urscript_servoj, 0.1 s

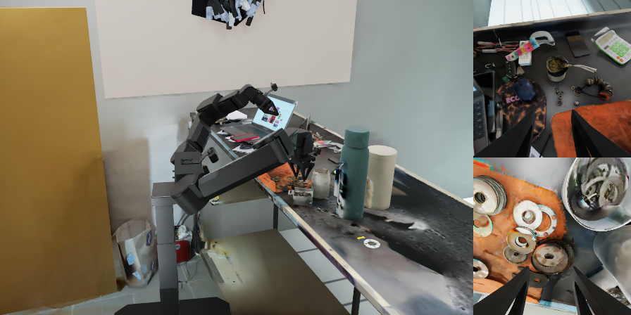R joints -126 23 110 -90 -125 -30 84, 565 -88 57, 2 2 -100, 49 -87 -1, 46. L joints 137 -59 -95 108 93 48 -81, 544 318 224, 77 0 -64, 0 -100 -1, 40. Torso joints 120. Base. Camera 77 -1732 756, 13 93 -34, 99 -13 0
servoj([-2.2033, 0.4077, 1.9197, -1.5660, -2.1882, -0.5304, 1.4739]) # right
rq_move(137) # right
servoj([2.3907, -1.0357, -1.6496, 1.8791, 1.6237, 0.8392, -1.4082]) # left
rq_move(153) # left
set_torso([0.120])
set_base([0.000, 0.000, 0.0000])

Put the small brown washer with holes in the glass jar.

servoj([-2.2003, 0.4063, 1.9197, -1.5661, -2.1882, -0.5314, 1.4739]) # right
rq_move(132) # right
rq_move(154) # left
